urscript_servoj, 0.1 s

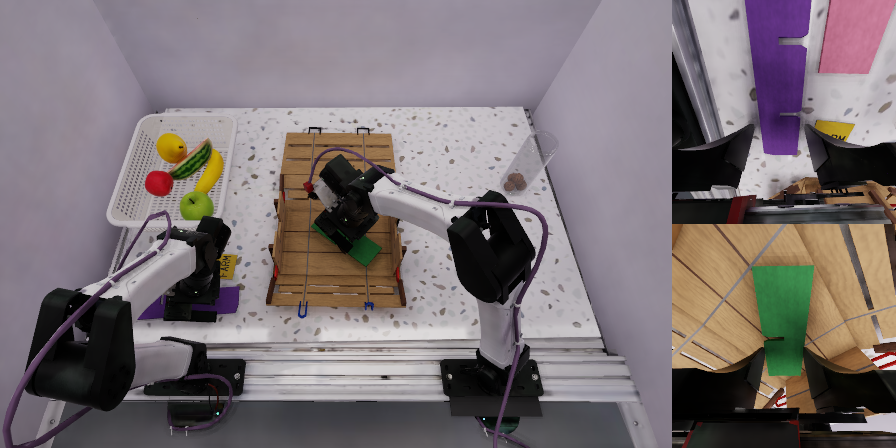R joints 43 116 86 -44 -2 -7, 304 -22 42, 19 22 -96, 76 -65 0, 61. L joints -11 75 35 -57 -22 -107, 161 304 17, -4 39 -92, 100 9 0, 82. Camera -118 14 850, 50 0 -87, 0 -100 0
servoj([0.7423, 2.0275, 1.5053, -0.7646, -0.0370, -0.1216]) # right
rq_move(77) # right
servoj([-0.1883, 1.3155, 0.6050, -0.9892, -0.3853, -1.8714]) # left
rq_move(16) # left

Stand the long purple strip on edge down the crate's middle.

servoj([0.7568, 2.0195, 1.5126, -0.7756, -0.0213, -0.1292]) # right
rq_move(111) # right
servoj([-0.1856, 1.3104, 0.5939, -0.9686, -0.3856, -1.8625]) # left
rq_move(14) # left
